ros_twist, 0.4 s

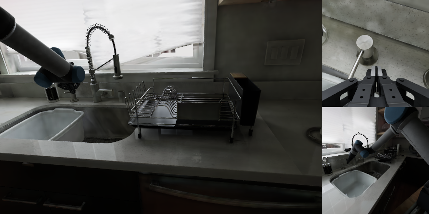R 680 490 84, 39 42 -82, 74 -67 0, 1. Camera 105 -602 395, 74 56 -37, 59 -81 -5

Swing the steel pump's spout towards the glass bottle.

twist: {linear: {x: -0.038, y: 0.045, z: -0.008}, angular: {x: 0.00, y: 0.00, z: 0.00}}
gripper: {position: 0.000}
